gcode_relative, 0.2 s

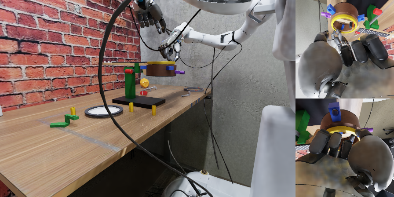R 400 -27 241, -26 13 -96, -59 -81 5, 6, tips -58 -155 224, -57 -168 223, -30 -140 134, -6 -137 139, 10 -146 127. L 386 138 367, -26 -38 -89, 81 -58 1, 22, tips -57 155 217, -56 185 217, -28 153 120, -7 157 116, 12 161 110. Camera 28 820 242, 52 -83 -22, -85 -53 0

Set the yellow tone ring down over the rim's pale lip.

T1 G91 G1 X-0.1 Y0.3 Z-0.7 A0.3 B-0.4 C-0.5 S11.3
T1 M100 (thumb) -1.8 2.3 1.2
T2 G91 G1 X0.0 Y0.0 Z0.0 A0.0 B0.0 C0.0 S24.0
